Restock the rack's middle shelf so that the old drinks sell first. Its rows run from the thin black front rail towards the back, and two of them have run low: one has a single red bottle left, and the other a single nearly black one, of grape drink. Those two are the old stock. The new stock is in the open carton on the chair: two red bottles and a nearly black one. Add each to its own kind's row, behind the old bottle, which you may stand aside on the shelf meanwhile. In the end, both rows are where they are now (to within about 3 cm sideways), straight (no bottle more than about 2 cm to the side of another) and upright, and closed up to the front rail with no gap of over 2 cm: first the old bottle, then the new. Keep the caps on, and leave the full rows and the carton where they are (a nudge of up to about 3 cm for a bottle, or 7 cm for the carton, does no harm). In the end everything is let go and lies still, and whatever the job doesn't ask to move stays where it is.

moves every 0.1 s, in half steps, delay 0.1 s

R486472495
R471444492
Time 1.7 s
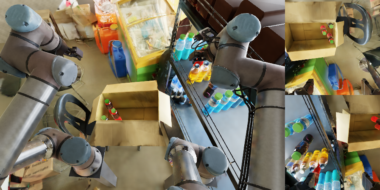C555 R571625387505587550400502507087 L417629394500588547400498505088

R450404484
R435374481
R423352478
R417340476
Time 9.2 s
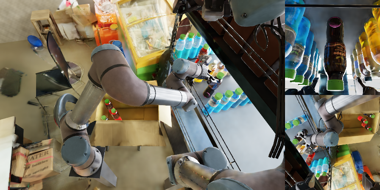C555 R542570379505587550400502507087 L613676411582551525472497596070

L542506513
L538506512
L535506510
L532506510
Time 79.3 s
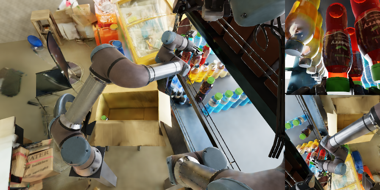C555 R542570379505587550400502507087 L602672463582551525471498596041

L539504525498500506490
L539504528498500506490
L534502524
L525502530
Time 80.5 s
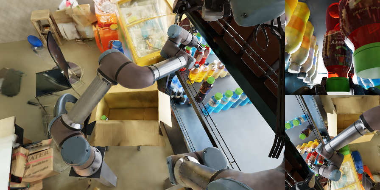C555 R542570379505587550400502507087 L609673476580555525471498596041

L488500541
L491508530
L493514520
L498516510
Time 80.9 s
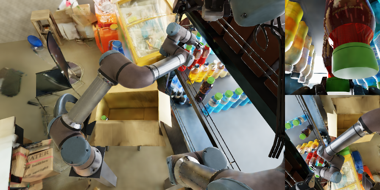C555 R542570379505587550400502507087 L607673481580555525471498596041

L498516506
L500512503500502500520
L502506501500502500520
L500506500499500502520
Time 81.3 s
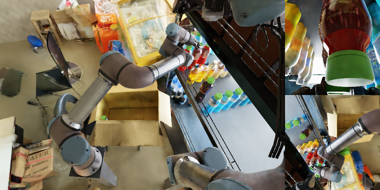C555 R542570379505587550400502507087 L607675482580555525472498596041

L500506500499500502520
L500506500499500502519
L500504500
hold
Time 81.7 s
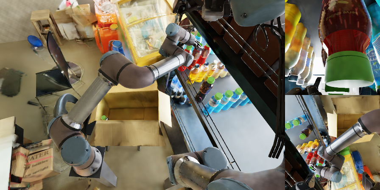C555 R542570379505587550400502507087 L607675482580555525472498596061

hold
hold
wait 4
L483486496504500491500
L465472490505500482500
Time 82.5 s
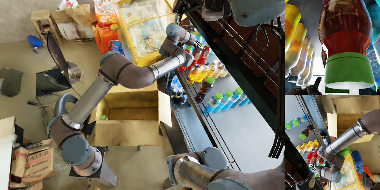C555 R542570379505587550400502507087 L607676482580555525472498596061

L445456484507500473500
L430436478510500465500
L422432475510502461500
L417428471512502459500
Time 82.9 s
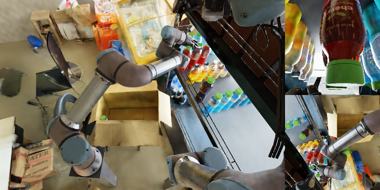C555 R542570379505587550400502507087 L601672480585545526472498596061

L407420469512498462500
L397414466511492464500
L379406464508480474500
L366398462506468485500
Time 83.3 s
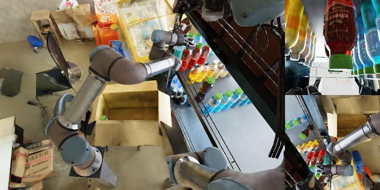C555 R542570379505587550400502507087 L591664477590532529470498595061

L354392461502458494500
L384414470501464498500
L379412466499462502500
L387418467499462502500
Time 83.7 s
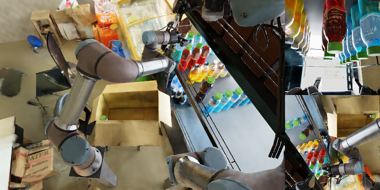C555 R542570379505587550400502507087 L574652472586527544455498589061

L382416466498462503500
L409434473499470502500
L436452480499480502500
L462472488500488500500
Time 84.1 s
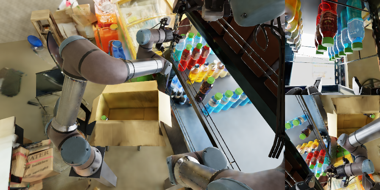C555 R542570379505587550400502507087 L562643469578529555443498582061

L480484493
L491490496
L495492497
L500494497
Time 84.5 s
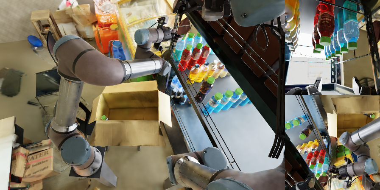C555 R542570379505587550400502507087 L559642468577529557441498581061

L500496497
hold
hold
hold
